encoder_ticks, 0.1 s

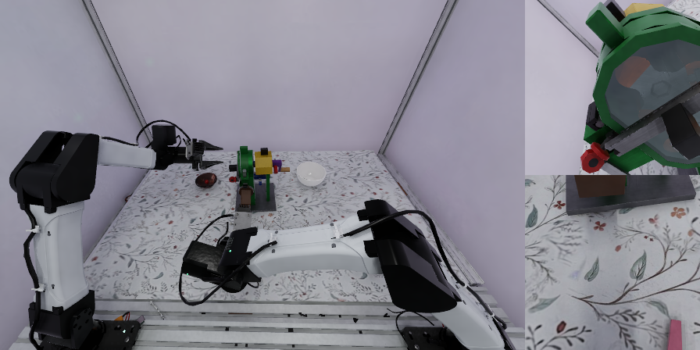R joints 80 137 110 -50 49 77, 213 71 79, 74 2 -67, -3 -100 -6, 47. L joints -9 123 82 17 71 65, 482 170 190, 16 -98 -14, -75 -3 -66, 45. Camera -74 2 598, 74 3 -67, 2 -100 -2
2954,3610,3301,1483,2602,2924,47,1950,3452,2982,2247,2852,2791,45

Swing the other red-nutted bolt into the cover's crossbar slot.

3013,3715,3396,1254,2701,3169,48,1961,3487,2958,2333,2874,2851,45
